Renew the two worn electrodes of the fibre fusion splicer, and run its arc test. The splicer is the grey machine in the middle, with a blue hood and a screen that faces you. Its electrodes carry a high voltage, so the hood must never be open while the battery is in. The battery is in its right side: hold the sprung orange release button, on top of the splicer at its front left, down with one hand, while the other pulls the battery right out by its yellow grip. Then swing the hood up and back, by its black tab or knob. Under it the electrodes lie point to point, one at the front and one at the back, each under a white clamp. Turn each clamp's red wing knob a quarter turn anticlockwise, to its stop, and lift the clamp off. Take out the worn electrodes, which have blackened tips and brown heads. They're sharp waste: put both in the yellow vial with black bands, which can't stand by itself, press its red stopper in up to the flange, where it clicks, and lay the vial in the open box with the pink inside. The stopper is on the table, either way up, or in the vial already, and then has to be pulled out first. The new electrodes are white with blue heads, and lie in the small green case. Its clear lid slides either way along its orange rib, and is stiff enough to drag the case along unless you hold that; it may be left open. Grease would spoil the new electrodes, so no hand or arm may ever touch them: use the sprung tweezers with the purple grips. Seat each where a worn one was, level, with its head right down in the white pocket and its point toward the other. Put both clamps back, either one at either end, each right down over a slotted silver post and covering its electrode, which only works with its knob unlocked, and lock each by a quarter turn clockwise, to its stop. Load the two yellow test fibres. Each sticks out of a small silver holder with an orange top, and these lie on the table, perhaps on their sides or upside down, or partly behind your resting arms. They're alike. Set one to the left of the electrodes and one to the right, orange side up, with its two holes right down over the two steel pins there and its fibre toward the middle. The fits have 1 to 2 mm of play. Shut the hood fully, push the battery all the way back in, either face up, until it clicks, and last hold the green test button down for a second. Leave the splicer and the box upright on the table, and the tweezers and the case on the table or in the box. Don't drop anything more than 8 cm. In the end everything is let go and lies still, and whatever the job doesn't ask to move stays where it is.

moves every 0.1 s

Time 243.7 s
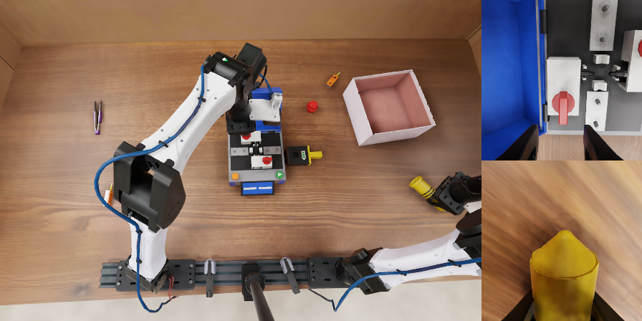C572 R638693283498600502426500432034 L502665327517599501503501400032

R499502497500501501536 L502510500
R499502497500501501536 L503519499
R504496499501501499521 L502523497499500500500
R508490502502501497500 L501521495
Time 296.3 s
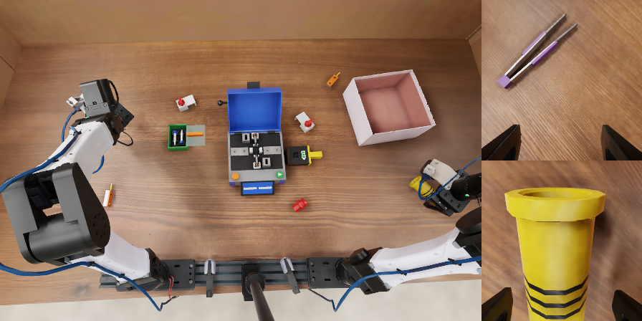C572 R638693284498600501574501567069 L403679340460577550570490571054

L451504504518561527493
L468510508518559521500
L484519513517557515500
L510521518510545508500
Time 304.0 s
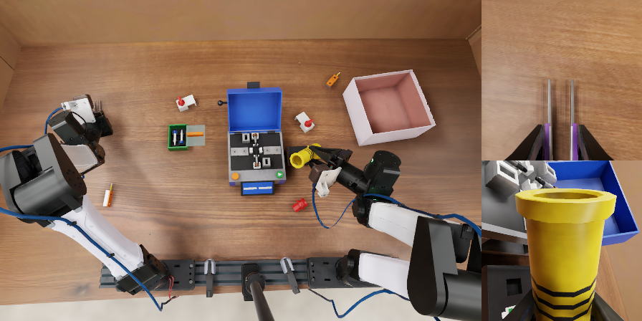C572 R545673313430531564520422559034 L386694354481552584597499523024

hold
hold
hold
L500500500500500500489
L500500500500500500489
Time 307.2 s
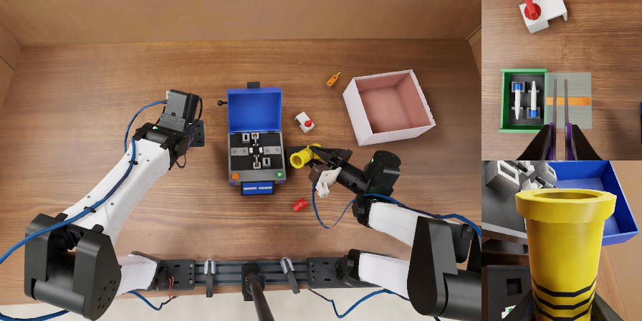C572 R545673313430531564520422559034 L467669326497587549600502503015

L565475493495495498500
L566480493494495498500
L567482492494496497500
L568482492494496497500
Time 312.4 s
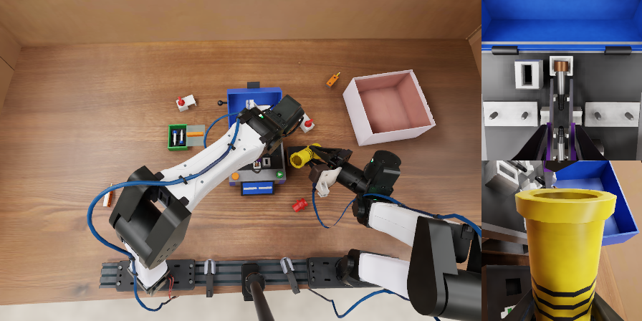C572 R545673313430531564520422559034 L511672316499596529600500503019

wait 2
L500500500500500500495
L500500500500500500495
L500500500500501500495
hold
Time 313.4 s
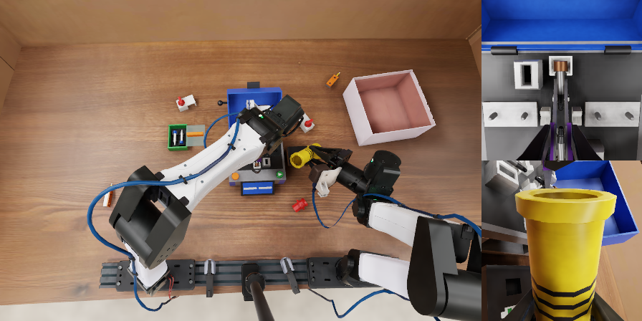C572 R545673313430531564520422559034 L511672316499596529600500502015

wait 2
L503488503503500498500
L506476506505500496500
L506472506505499496500
L506469506505499496500
L505461505505499496500
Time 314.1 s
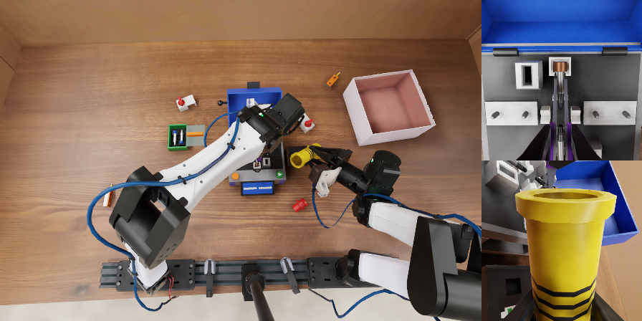C572 R545673313430531564520422559034 L511671316499596529600501502015

L504455504505499496500
L505459505506499495500
L506466506506500495500
L504473504505500495500
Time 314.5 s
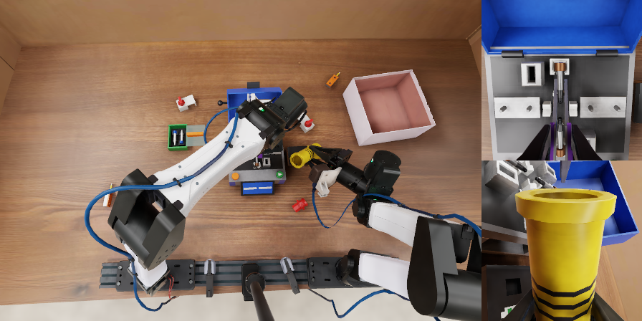C572 R545673313430531564520422559034 L511666316499596529600500502015

L504475503505499496500
L504476503505499496500
L504476503505499496500
L503478503504500496500
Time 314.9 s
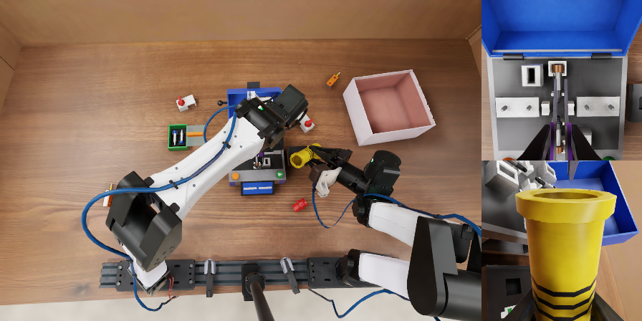C572 R545673313430531564520422559034 L512663317501595531600498502015

L502485502503500498500
L501494501
hold
L500503499
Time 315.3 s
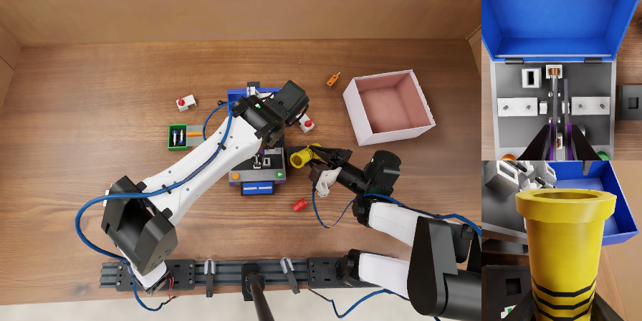C572 R545673313430531564520422559034 L512659317503594533600496502015

L500503500
L500503500
L499503500
L499503500
L499502500
L500502500
L500503500
L500502500
L500502500
L500502500
L500502500
L500502500
L500502500
L500502500
L500502500500500500504
L500502500
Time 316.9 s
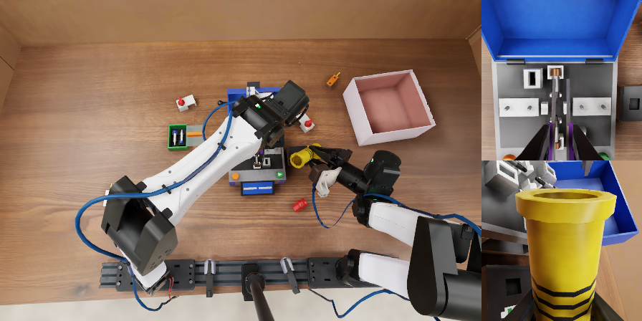C572 R545673313430531564520422559034 L512659317503594533600496502018

L500502500
L500502500
L500502500
L500502500
L499505498498500501500
L497508497497500502500
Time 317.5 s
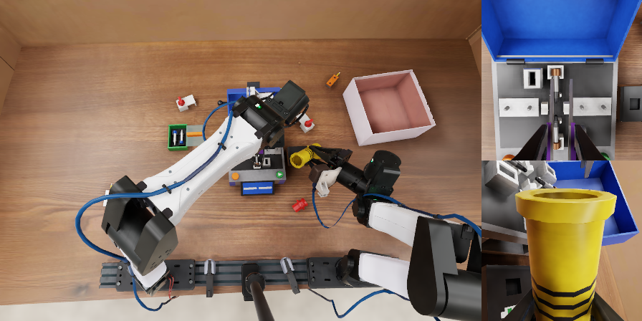C572 R545673313430531564520422559034 L512660317502594533600497502019

L497518496496500503500
L496525494496500504500
L496522494496500503500
L496516495497500502500
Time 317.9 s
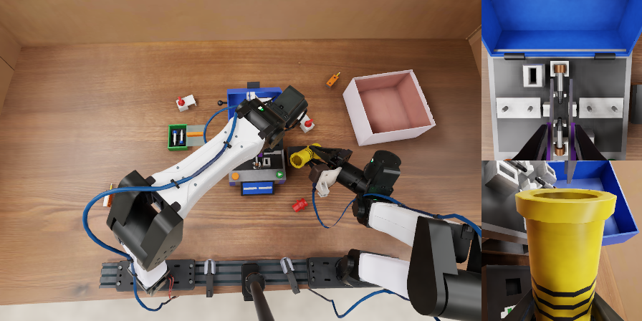C572 R545673313430531564520422559034 L511665317500595530600500502019

L498507497
L499504497
L498504497
L498504497
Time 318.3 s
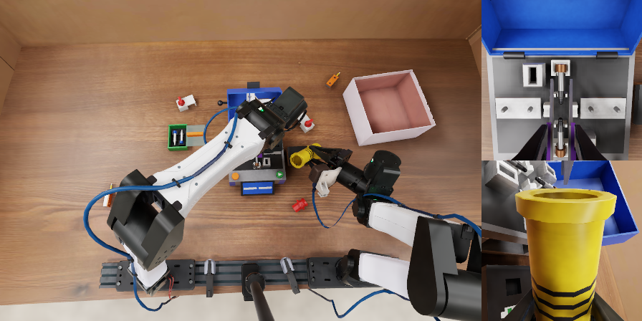C572 R545673313430531564520422559034 L511666316499595530600500502019

L499503498
hold
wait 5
L501506499
L501513499
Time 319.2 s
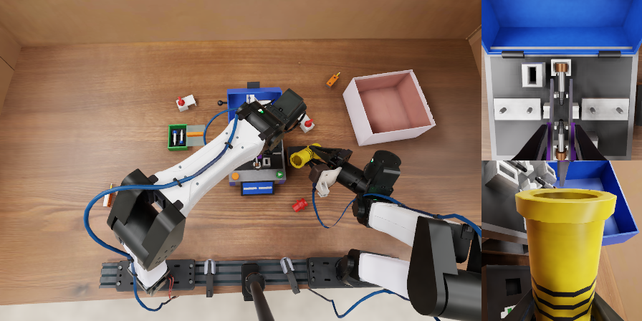C572 R545673313430531564520422559034 L511668316499595530600500502019

L500515498
L500513498
L500509499
L500508499
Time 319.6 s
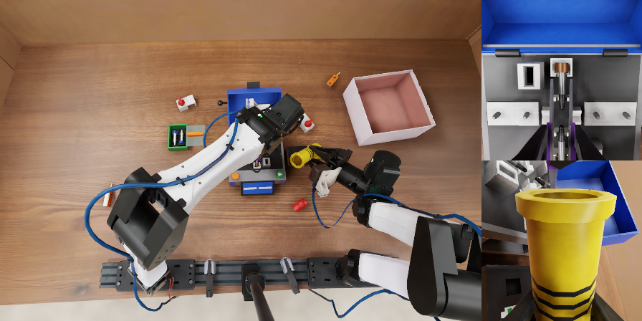C572 R545673313430531564520422559034 L511671316499595530600500502019

L500506499
L500505499
L500503499
L501503499
L501503499
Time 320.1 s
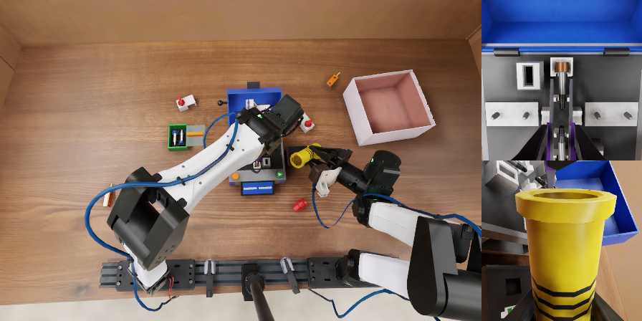C572 R545673313430531564520422559034 L511672316499595530600500502019

L500503500
hold
hold
hold
hold
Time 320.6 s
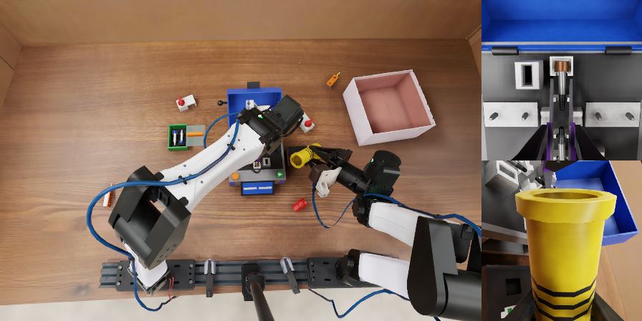C572 R545673313430531564520422559034 L511672316499596529600500502019

L500499500500500500493
L500499500500500500493
L500499500500500500495
hold
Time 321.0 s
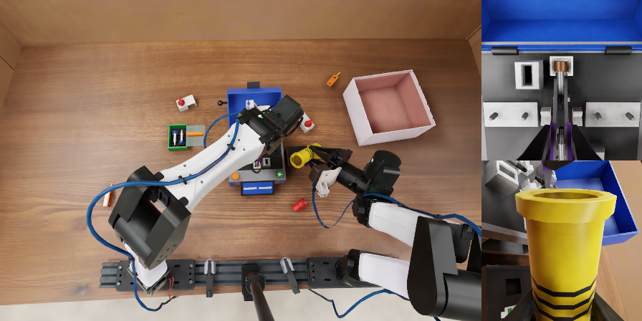C572 R545673313430531564520422559034 L511672316499596529600500502015

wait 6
L503488503503500498500
L506476506505500496500
L506473506505500496500
L505469507505500496500
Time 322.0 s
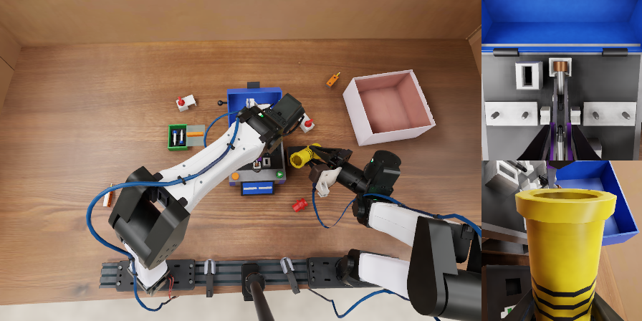C572 R545673313430531564520422559034 L511671316499596529600500502015

L504464505505500496500
L503459504505500496500
L504464505505500496500
L504470505505500495500
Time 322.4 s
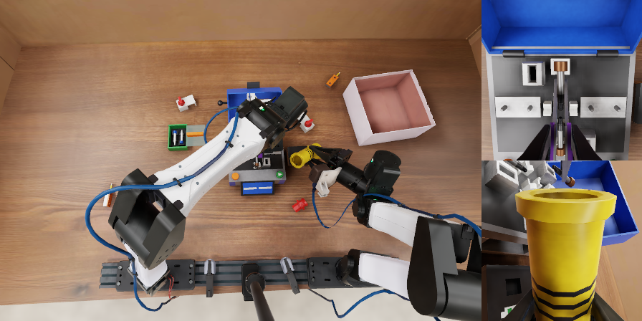C572 R545673313430531564520422559034 L511666316499596529600500502015

L503476504505500496500
L502479503505500496500
L503479504505500496500
L503479504505500496500
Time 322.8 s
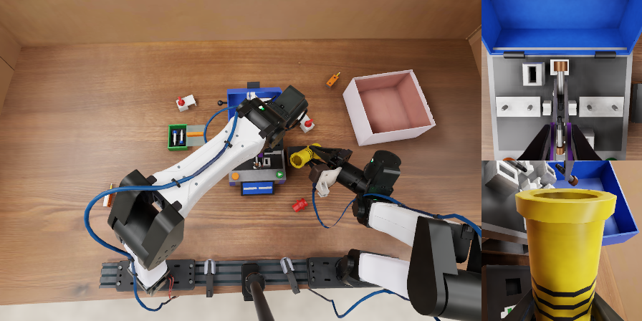C572 R545673313430531564520422559034 L511664317500595530600499502015

L503481503504500496500
L501487502503500498500
L500494501
hold
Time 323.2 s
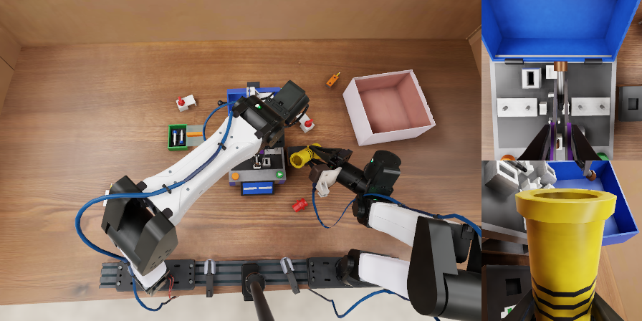C572 R545673313430531564520422559034 L512660317503594533600496502015

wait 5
L500502500
L500502500
L500502500
L500502500
L500502500
L501502500
L501502500
L501502500
L501502500
L500502500
L487492502499497500500
L473482504499493500500
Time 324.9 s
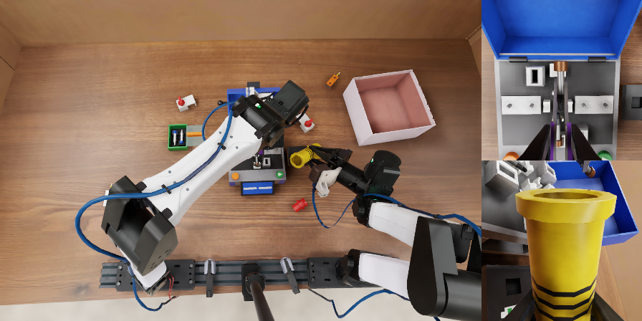C572 R545673313430531564520422559034 L510659317501595532600498503015

L458484508500486500500
L446486514502480498500
L439492513502477498500
L435502507500476499500
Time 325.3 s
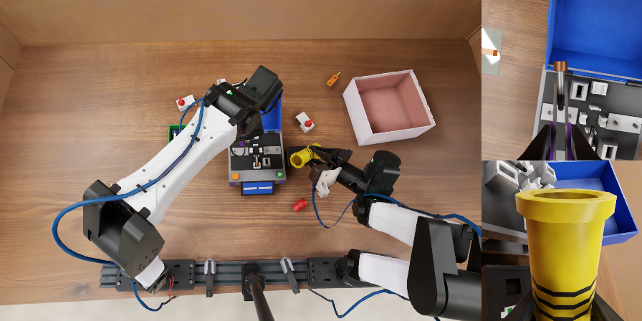C572 R545673313430531564520422559034 L496656321495595532598498521015

L436510505498477500500
L437511505499477500500
L438510506500477500500
L438509505500476500500
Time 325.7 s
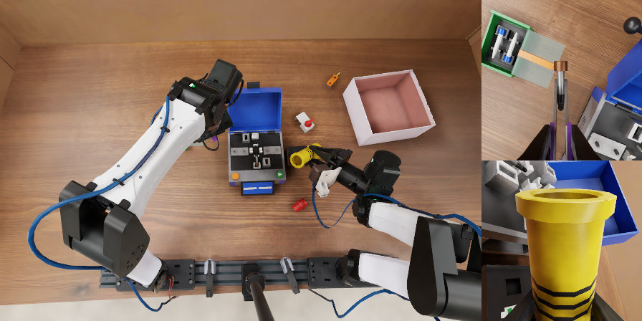C572 R545673313430531564520422559034 L477660324487595527590500544015

L438509505500476499500
L439509505500476499500
L439509504500477499500
L440510504500477499500
